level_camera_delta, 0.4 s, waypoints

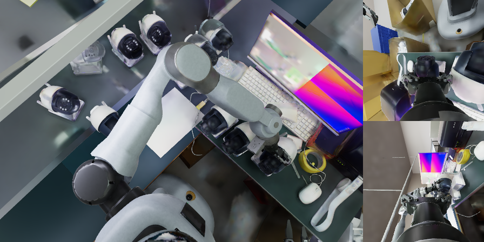R 371 867 -105, 6 -7 100, 0 100 7, 102. L 384 1031 117, 39 86 -32, -63 50 59, 101. Camera 1182, 0 96 26, 100 0 0

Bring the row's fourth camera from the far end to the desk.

R500500500500500500500 L475525476500500500459
